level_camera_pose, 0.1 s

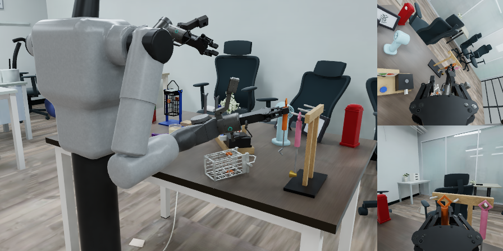R 290 202 946, 95 -27 -16, -17 0 -99, 14. L 103 36 1275, 83 32 -46, -10 -72 -69, 32. Camera 417, 0 26 97, 100 0 0
R573551486595473484483500401014 L526509569583532454490428431032

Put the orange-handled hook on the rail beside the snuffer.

R574551485595475482482501402000
